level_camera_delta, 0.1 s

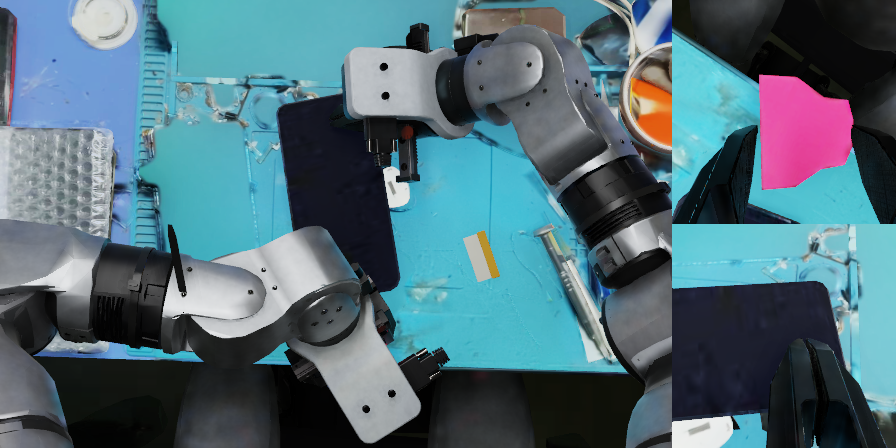R -8 693 134, -77 63 -5, -6 1 100, 0. L 0 701 -59, 17 92 -35, -85 -4 -53, 51. Camera 715, -2 100 7, 100 2 0

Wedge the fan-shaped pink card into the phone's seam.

R501503498499500498500 L502499501501500499489
